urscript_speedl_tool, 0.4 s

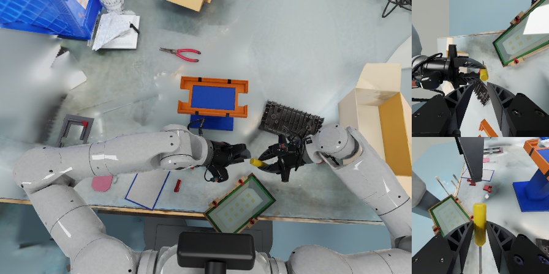R 183 888 195, -67 74 -6, 4 13 99, 22. L 118 823 200, 74 67 7, -66 74 -13, 36. Camera 1038, 0 95 31, 100 0 0

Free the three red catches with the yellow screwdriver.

speedl(in_tool([0.039, 0.002, -0.013, 0.16, -0.06, -0.37]), a=5) # right
rq_move(255) # right
speedl(in_tool([0.000, 0.001, 0.000, 0.00, 0.00, 0.00]), a=5) # left
rq_move(152) # left
